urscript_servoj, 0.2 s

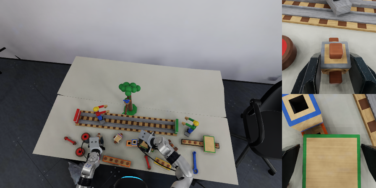R joints -65 -41 48 2 33 55 37, 317 -30 24, 20 53 -82, 93 -36 -1, 81. L joints -6 34 6 -21 -45 43 25, 315 241 19, 86 12 -50, 14 -99 1, 31. Camera 49 -21 1073, 49 3 -87, 9 -100 1
servoj([-1.1260, -0.7113, 0.8336, 0.0429, 0.5757, 0.9643, 0.6418]) # right
rq_move(2) # right
servoj([-0.1113, 0.5970, 0.1065, -0.3608, -0.7820, 0.7443, 0.4299]) # left
rq_move(158) # left

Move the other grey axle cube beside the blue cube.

servoj([-1.1260, -0.7113, 0.8339, 0.0411, 0.5745, 0.9660, 0.6418]) # right
rq_move(1) # right
rq_move(255) # left
